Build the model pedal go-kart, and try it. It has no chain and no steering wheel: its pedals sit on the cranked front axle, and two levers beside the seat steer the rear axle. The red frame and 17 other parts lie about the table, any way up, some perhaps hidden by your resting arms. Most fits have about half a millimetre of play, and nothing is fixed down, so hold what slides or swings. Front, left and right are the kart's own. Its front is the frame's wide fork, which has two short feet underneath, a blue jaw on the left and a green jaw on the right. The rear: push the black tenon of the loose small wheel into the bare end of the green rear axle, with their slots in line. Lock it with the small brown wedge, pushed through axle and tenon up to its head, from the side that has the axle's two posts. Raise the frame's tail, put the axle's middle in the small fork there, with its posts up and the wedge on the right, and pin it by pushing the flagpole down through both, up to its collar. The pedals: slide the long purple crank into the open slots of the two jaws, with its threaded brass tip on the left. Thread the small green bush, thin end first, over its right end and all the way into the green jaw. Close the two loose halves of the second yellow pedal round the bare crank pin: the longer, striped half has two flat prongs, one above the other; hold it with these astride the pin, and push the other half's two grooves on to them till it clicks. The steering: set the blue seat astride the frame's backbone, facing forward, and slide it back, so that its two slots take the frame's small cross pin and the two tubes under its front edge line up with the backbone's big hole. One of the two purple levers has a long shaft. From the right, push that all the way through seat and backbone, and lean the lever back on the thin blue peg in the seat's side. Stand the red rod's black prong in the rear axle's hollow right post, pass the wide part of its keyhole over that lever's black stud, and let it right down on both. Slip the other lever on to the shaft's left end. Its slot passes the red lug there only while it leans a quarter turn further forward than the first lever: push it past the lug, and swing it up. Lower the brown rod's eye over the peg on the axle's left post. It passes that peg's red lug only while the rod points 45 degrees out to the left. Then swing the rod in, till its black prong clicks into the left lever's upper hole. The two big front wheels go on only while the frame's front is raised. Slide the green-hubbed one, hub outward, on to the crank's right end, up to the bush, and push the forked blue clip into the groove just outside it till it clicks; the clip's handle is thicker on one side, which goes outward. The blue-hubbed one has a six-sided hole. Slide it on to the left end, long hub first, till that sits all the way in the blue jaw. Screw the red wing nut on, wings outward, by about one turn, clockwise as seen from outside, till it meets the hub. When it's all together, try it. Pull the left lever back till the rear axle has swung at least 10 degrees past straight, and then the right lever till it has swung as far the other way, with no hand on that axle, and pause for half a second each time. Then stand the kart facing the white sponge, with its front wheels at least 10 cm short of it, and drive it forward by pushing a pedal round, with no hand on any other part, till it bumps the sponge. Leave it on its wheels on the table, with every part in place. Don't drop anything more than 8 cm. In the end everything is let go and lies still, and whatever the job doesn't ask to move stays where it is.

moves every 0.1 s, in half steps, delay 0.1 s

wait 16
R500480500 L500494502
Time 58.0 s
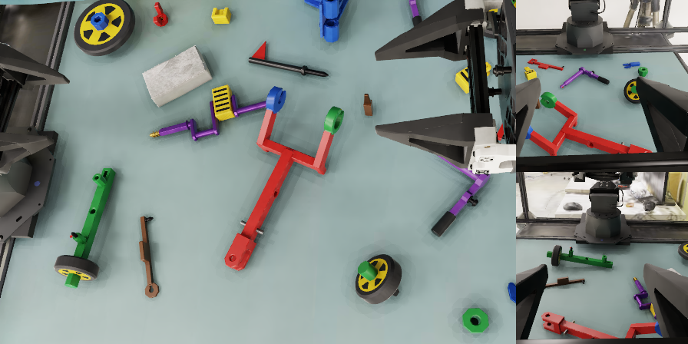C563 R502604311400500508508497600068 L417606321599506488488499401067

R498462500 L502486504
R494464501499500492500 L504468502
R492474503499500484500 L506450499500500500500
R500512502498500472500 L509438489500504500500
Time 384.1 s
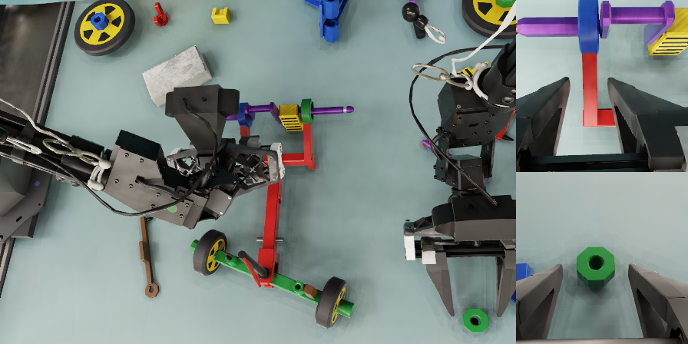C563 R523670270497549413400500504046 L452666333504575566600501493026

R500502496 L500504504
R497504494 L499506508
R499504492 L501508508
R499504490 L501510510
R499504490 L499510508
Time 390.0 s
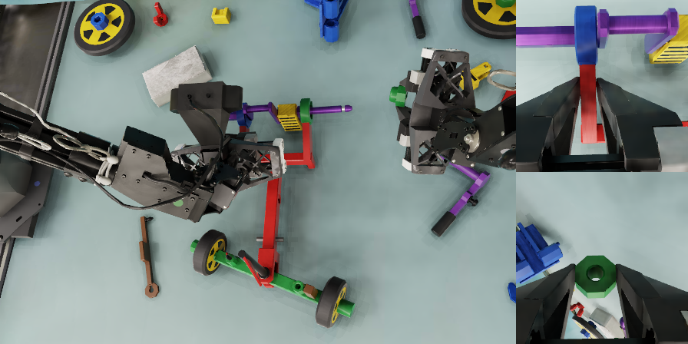C563 R509664342466566567477564426027 L452669335504574567600501493010

R467504485508470495490
R469504489506478497490
R479502492504486498490
R480498496502492500490
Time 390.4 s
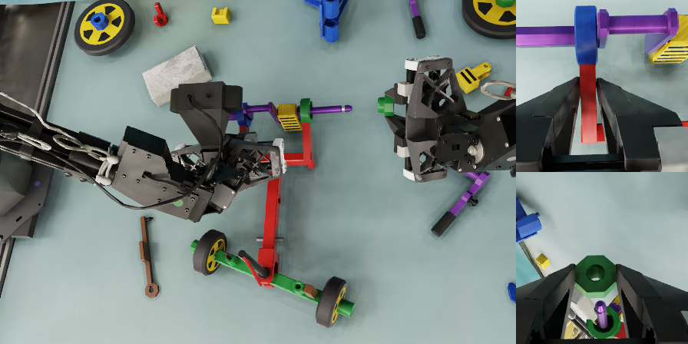C563 R505665340457563564490567427027 L452669335504574567600501493010

R478498498
R472496500
R468492501
R466492501
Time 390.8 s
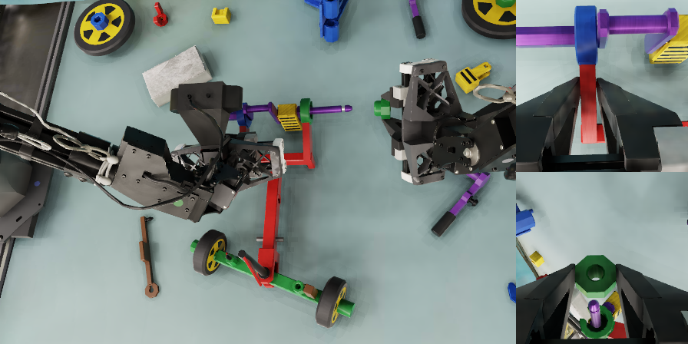C563 R503665340457564564492568427027 L452669335504574567600501493010

R474492502
R480492502
R484492503
R484492503
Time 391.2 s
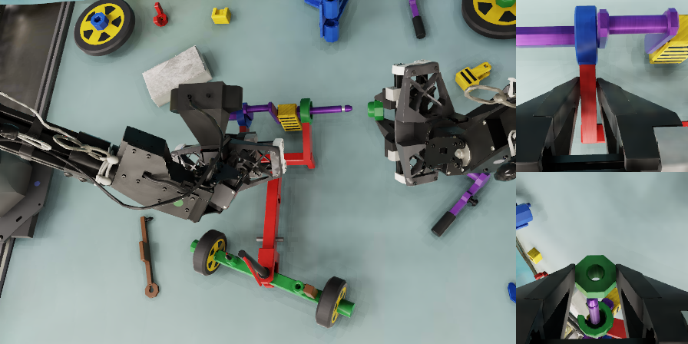C563 R501665340457564564492568427027 L452669335504574567600501493010

R486492503
R486492503
R486492503
R486492501
R486492503
R488494503
R488494501
R490494503
R490494503
R490494503
R490494503
R490494503
R490494503
R490494503
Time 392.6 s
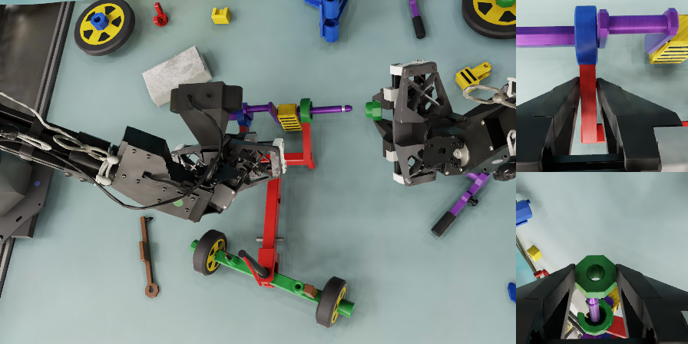C563 R501665340456564563492568427027 L452669335504574567600501493010

R494498503
R496498502
hold
hold
